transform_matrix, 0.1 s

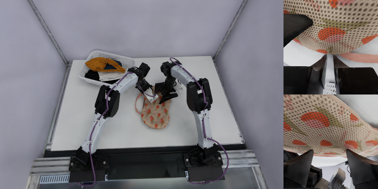R 375 -98 49, -19 19 -96, -94 -33 12, 75. L 465 -16 18, 7 -38 -92, -54 77 -35, 11. Camera -163 19 953, 53 -1 -85, -3 -100 -1
right matrix: 0.296 -0.936 -0.192 0.375 -0.923 -0.332 0.194 -0.098 -0.246 0.119 -0.962 0.049; gripper: 0.075
left matrix: -0.841 -0.537 0.066 0.465 -0.520 0.767 -0.376 -0.016 0.151 -0.351 -0.924 0.018; gripper: 0.011

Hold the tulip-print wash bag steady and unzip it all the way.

right matrix: 0.291 -0.929 -0.229 0.368 -0.937 -0.325 0.126 -0.109 -0.191 0.178 -0.965 0.022
left matrix: -0.812 -0.584 0.017 0.455 -0.552 0.757 -0.349 -0.006 0.191 -0.292 -0.937 0.007; gripper: 0.000
